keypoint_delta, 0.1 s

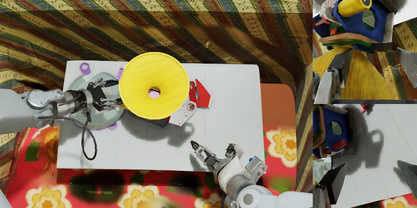R 134 1222 198, -39 70 59, 67 66 -34, 72. L -103 1198 377, 78 52 35, -49 14 86, 61. Camera 1316, 0 96 27, 100 0 0

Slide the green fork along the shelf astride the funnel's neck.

R497519544517511505540480535 L472488496519498465484507525
